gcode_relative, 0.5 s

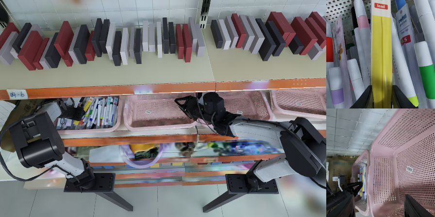R 305 -42 167, 59 73 -34, -2 -41 -91, 47. L 324 446 59, 50 -11 -86, -25 -97 -2, 19. Camera -178 20 867, 55 1 -84, 1 -100 -1

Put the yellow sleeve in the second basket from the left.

T1 G91 G1 X0.0 Y0.0 Z0.0 A0.0 B0.0 C0.0 S46.4
T2 G91 G1 X-9.1 Y-48.2 Z31.9 A4.4 B-6.1 C-0.9 S0.0
